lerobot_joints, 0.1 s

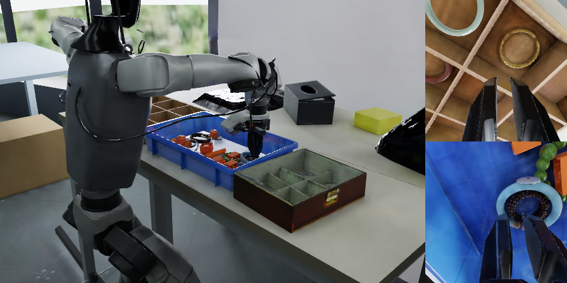R joints -93 -42 100 39 -7 -49 59, 317 -130 37, -2 -2 -100, 23 97 -2, 12. L joints -75 104 -82 11 9 -61 -59, 188 312 95, 0 -1 -100, -59 81 -1, 11. Camera -386 -800 454, 59 71 -37, 77 -64 0
{"right_j1.pos": -93.2, "right_j2.pos": -41.7, "right_j3.pos": 100.1, "right_j4.pos": 39.5, "right_j5.pos": -6.5, "right_j6.pos": -49.4, "right_j7.pos": 59.0, "right_grip.pos": 15, "left_j1.pos": -75.0, "left_j2.pos": 104.3, "left_j3.pos": -82.4, "left_j4.pos": 10.6, "left_j5.pos": 9.4, "left_j6.pos": -61.2, "left_j7.pos": -59.5, "left_grip.pos": 13}

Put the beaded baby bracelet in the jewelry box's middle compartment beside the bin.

{"right_j1.pos": -92.9, "right_j2.pos": -41.6, "right_j3.pos": 100.3, "right_j4.pos": 39.3, "right_j5.pos": -6.8, "right_j6.pos": -48.8, "right_j7.pos": 58.8, "right_grip.pos": 14, "left_j1.pos": -74.9, "left_j2.pos": 104.3, "left_j3.pos": -82.3, "left_j4.pos": 11.0, "left_j5.pos": 9.3, "left_j6.pos": -61.6, "left_j7.pos": -59.0, "left_grip.pos": 12}
